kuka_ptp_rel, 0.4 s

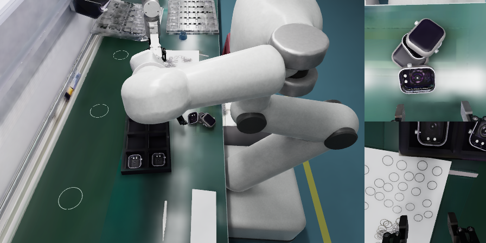R joints 105 46 -129 -104 27 32 54, 379 -208 119, 0 1 -100, 96 27 0, 47. L joints -87 17 121 -92 -12 -23 -58, 244 25 69, -41 -13 -90, -8 99 -10, 66. Camera 199 689 818, 5 -64 -77, -100 -8 0

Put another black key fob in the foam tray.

R: PTP_REL {A1 -1.53, A2 0.83, A3 2.02, A4 -0.02, A5 -1.75, A6 0.56, A7 1.29}
R: GRIP(47.0)
L: PTP_REL {A1 0.91, A2 -1.68, A3 -0.11, A4 1.23, A5 -0.91, A6 0.14, A7 0.17}
L: GRIP(66.2)
